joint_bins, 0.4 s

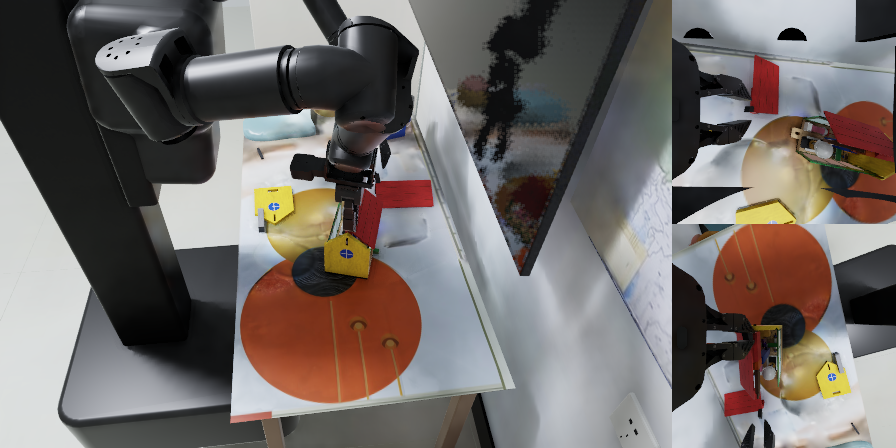R joints -110 -23 147 -123 -8 15 29, 307 -57 174, 4 15 -99, 28 95 16, 15. L joints -91 55 -134 -94 33 14 -25, 414 255 93, 14 -27 -95, -99 2 -15, 41. Camera 194 -895 1032, 7 70 -71, 100 -9 0

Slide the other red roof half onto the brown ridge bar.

128 128 128 128 128 128 128 0 138 120 130 141 130 123 132 98
